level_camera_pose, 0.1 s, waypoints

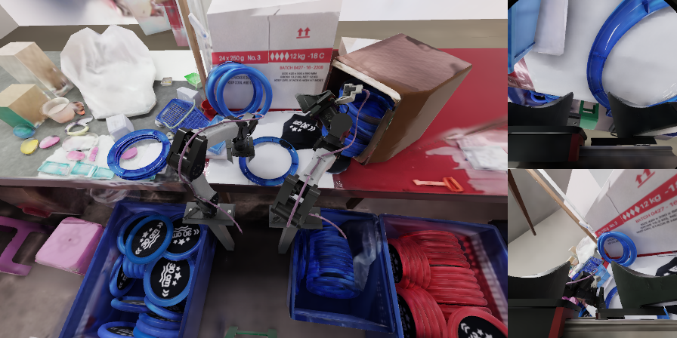R 164 485 598, -42 -28 86, 55 68 49, 86. L -91 796 552, -9 97 24, 99 6 13, 75. Camera 866, -3 85 53, 100 4 0
R541621400458472586555568549086 L477699388491597524599506513075

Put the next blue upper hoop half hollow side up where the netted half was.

R541621399458472586555568548087 L476687390494596529599502513083
